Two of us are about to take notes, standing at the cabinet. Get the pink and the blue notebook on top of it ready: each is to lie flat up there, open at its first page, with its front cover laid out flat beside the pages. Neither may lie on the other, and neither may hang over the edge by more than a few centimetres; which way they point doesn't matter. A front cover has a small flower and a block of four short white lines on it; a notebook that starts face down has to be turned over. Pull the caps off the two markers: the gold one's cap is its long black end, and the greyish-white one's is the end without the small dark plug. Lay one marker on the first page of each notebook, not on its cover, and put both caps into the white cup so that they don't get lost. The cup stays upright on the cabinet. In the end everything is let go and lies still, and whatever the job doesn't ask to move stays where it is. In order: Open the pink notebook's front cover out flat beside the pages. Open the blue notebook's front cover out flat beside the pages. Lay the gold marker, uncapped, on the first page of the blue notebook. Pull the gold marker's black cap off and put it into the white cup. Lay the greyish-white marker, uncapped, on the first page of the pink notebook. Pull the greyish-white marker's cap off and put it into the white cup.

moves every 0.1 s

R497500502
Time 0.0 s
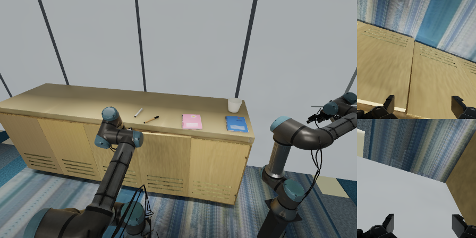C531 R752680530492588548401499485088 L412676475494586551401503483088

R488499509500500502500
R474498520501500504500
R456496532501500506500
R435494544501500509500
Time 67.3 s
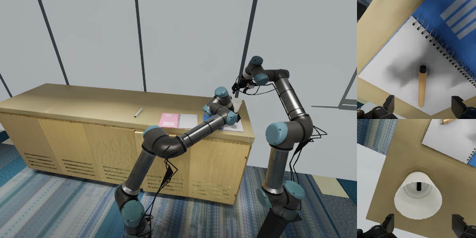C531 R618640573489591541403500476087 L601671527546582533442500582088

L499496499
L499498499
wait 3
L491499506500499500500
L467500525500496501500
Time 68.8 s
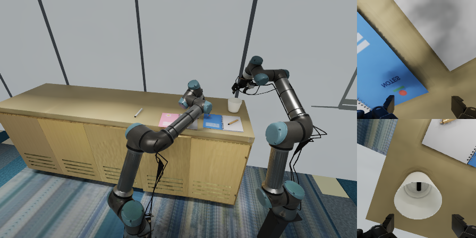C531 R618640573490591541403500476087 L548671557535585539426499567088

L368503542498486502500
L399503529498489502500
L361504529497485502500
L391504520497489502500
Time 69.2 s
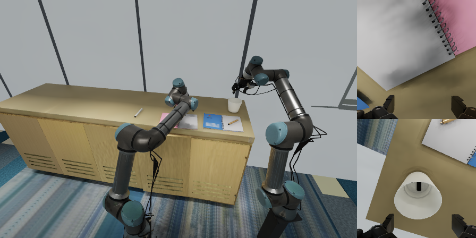C531 R618640573489591541403500476087 L518672566529586542419499558088

L337506520496483502500
L369504513497486502500
L330506505496482502500
L369505500497486502500
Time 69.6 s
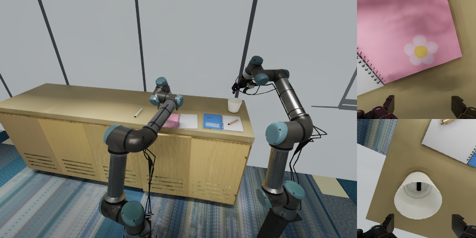C531 R618640573489591541403500476087 L488673570523588542413499549088

L341507489496483501500
L380505488497487501500
L361506478496484501500
L396505481497488500500
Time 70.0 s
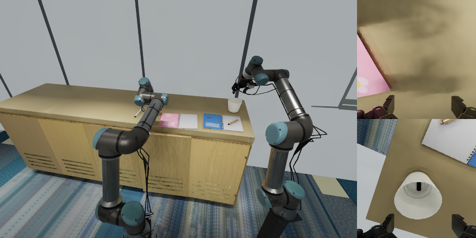C531 R618640573489591541403500476087 L451675568516589542407499536088

L386506474497487500500
L392506471497487500500
L408505473497489500500
L434504479498492500500
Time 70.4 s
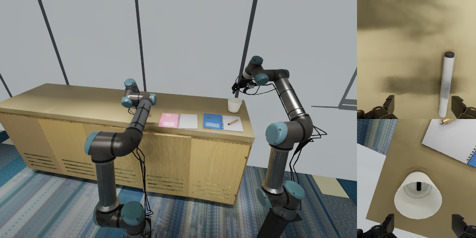C531 R618640573489591541403500476087 L426676562511590541404500526088

L459502486499495500500
L478501492
L489501495
L494500497
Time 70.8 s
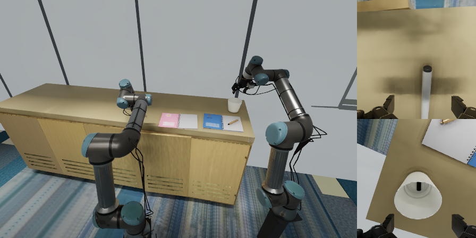C531 R618640573489591541403500476087 L419676559510591541403500523088

L497500499
L498500499
hold
hold
L498503501500500500460
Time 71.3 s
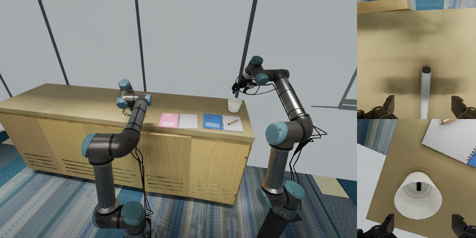C531 R618640573489591541403500476087 L418676559510591541403500523088

L496506502500500500460
L495509503500500500460
L495511503
L496511503499500500460
